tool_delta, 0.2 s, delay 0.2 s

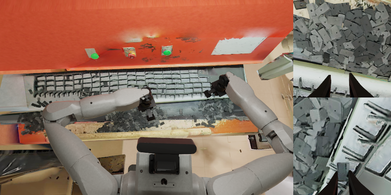R 445 1228 526, 0 100 -1, -44 0 90, 15. L -6 1174 407, 0 100 1, -95 0 -31, 25. Camera 1351, 0 93 38, 100 0 0

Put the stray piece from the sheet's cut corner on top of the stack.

R573493462500499459497 L500500500500500500501
